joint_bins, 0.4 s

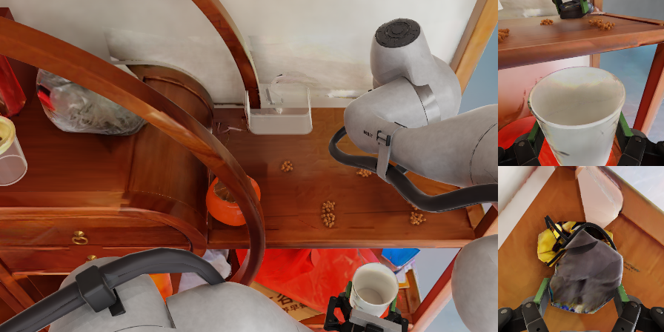R joints -7 24 12 -98 -26 127 71, 696 -323 18, 15 -26 -95, -79 -61 4, 73. L joints -45 32 -24 -128 130 106 -152, 394 -236 -71, 93 -31 -18, -32 -95 0, 75. Camera 8 -1 857, 60 0 -80, 0 -100 0

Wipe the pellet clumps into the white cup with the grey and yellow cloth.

128 128 128 128 128 128 128 136 133 168 126 175 154 136 141 150
